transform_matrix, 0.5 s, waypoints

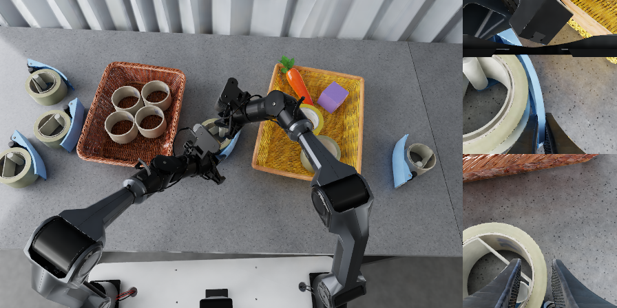R 456 -21 71, 25 64 -73, 93 -38 -1, 24. L 351 -17 44, 46 -60 -65, -78 -63 3, 5. Camera -2 -1 868, 40 -5 -92, -4 -100 4
right matrix: 0.285 0.925 0.250 0.456 0.673 -0.379 0.635 -0.021 0.682 -0.013 -0.731 0.071; gripper: 0.024
left matrix: 0.423 -0.778 0.464 0.351 -0.493 -0.628 -0.602 -0.017 0.760 0.026 -0.649 0.044; gripper: 0.005

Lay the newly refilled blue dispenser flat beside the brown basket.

right matrix: 0.285 0.926 0.249 0.456 0.679 -0.378 0.629 -0.021 0.676 -0.010 -0.737 0.072; gripper: 0.020
left matrix: 0.423 -0.778 0.464 0.350 -0.493 -0.628 -0.603 -0.017 0.760 0.026 -0.649 0.044; gripper: 0.000
